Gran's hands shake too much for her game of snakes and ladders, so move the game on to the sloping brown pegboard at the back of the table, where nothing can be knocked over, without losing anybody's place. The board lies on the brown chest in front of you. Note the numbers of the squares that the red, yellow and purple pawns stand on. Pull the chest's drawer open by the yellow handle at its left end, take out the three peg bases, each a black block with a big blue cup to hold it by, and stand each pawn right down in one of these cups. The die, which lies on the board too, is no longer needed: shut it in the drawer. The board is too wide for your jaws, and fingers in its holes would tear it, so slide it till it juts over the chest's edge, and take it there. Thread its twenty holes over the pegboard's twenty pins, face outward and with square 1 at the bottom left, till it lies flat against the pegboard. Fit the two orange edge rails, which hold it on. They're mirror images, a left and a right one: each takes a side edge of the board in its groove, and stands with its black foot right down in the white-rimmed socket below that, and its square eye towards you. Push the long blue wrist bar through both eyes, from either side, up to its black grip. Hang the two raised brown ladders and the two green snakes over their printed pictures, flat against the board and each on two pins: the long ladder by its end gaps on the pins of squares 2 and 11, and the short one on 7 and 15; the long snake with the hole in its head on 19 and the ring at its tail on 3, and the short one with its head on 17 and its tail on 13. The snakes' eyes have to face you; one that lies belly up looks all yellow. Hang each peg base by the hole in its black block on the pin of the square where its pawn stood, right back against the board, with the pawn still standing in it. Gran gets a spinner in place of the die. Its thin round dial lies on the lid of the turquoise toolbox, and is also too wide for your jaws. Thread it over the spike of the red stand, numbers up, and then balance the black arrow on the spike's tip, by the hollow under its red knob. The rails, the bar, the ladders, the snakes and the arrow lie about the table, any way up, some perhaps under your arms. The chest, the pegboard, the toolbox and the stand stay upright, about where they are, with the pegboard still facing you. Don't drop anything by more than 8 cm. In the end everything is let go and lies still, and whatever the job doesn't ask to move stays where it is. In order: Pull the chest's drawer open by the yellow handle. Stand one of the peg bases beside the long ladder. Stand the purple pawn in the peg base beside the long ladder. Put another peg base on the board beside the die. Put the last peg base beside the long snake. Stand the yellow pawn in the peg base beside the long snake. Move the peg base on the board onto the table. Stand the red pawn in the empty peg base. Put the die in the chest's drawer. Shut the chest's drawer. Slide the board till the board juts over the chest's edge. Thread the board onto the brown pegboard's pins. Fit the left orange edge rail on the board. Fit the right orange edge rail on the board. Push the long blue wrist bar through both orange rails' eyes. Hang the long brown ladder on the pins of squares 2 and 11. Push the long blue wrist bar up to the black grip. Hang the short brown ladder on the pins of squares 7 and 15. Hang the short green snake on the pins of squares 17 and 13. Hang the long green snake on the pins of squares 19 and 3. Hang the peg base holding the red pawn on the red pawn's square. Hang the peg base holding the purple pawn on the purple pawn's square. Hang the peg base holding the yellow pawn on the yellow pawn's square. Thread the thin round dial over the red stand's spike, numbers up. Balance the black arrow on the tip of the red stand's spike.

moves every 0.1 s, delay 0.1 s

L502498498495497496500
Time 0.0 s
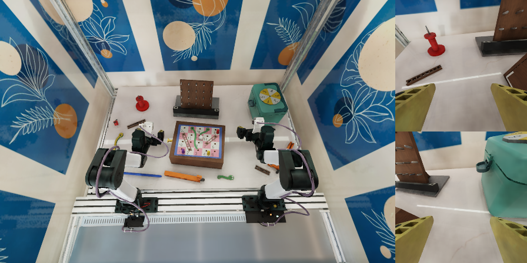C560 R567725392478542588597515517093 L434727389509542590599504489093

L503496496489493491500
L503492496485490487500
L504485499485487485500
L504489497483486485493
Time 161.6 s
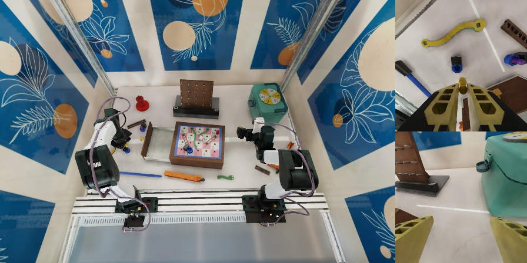C560 R567725392478542588597515517093 L400728365491599511554495584013

L492510499499498503490
L492510498500498503490
L492508498499498503490
L492505498499498503490
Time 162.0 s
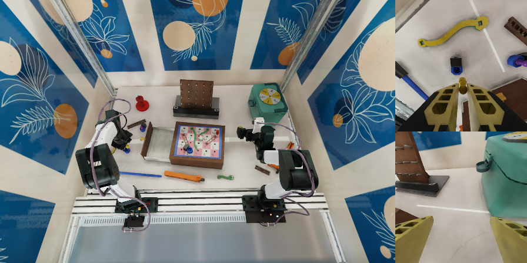C560 R567725392478542588597515517093 L400731365491599511554495584013

L492503499499498503490
L492502498499498503490
L492502497499498503490
L492502497499498503490
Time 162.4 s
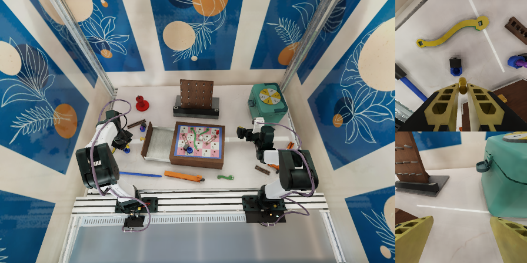C560 R567725392478542588597515517093 L400731365491599512554495584013

L492502497499498503490
L492501496499498503490
L493501496498498503490
L493501496498498503490
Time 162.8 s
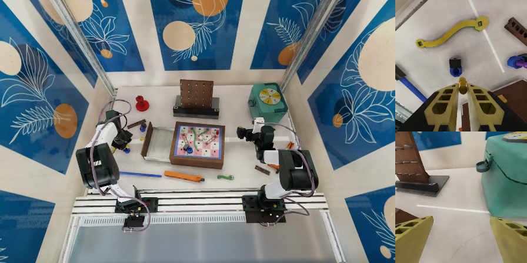C560 R567725392478542588597515517093 L400731365491599512553495584013

L492501496498498503490
L492501496498499503490
L492501496498499503490
L492501496498499503490
L491501495498498503490
L489501495498498504490
L490501495498498504490
L492501496498499503490
L496501497
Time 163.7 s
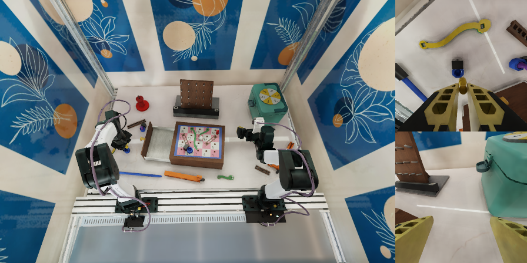C560 R567725392478542588597515517093 L399731365489599512553496585013

L498501498499500501490
L498501498
L498501498
L498501498
L498501498
L498501498
L498501498
L498501498
L498501499
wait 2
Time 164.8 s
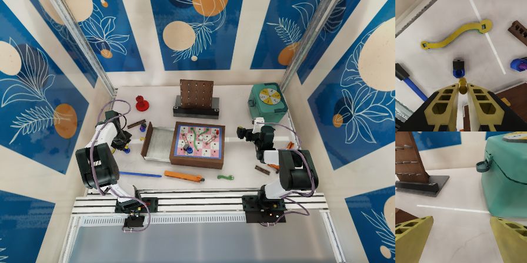C560 R567725392478542588597515517093 L398731365488599511552497585013

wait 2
L498502500
L497505500
L496507500
L495507501500500499490
L495507502
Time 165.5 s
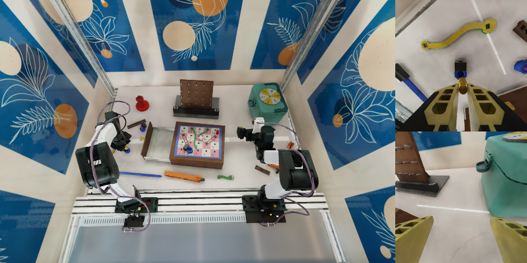C560 R567725392478542588597515517093 L398733364488599510551497586013

L496507503
L498504503
L500502503
L501500503
